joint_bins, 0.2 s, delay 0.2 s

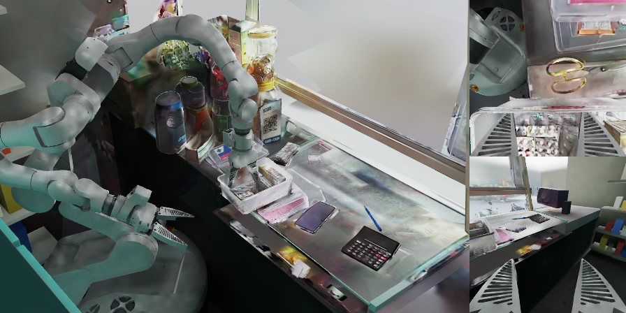R joints -128 3 9 -162 6 -16 6, 337 -262 99, 93 1 -37, 1 -100 1, 119. L joints -70 7 139 -83 48 -57 0, 476 65 36, 0 0 -100, 76 65 0, 119. Camera 609 -1489 1236, -8 82 -56, 99 10 0

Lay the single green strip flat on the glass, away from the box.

128 128 128 128 128 128 128 252 129 128 128 128 128 129 127 254
